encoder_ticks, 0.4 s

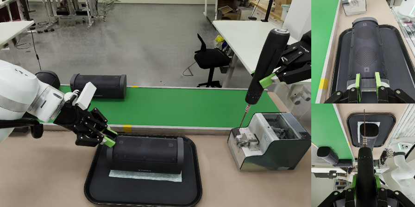R joints 3 -34 -9 -137 47 98 79, 376 -261 324, 0 77 -64, -100 0 0, 37. L joints -20 -17 2 -151 -70 127 128, 368 125 115, -6 -78 -63, -100 7 0, 30. Camera -51 -4 576, 79 -1 -62, 0 -100 1
2083,1661,1949,486,2582,3159,2941,37,1825,1854,2073,331,1251,3498,3503,30

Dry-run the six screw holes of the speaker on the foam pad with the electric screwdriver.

2131,1612,2008,445,2626,3226,3006,0,1825,1863,2072,331,1254,3504,3509,30
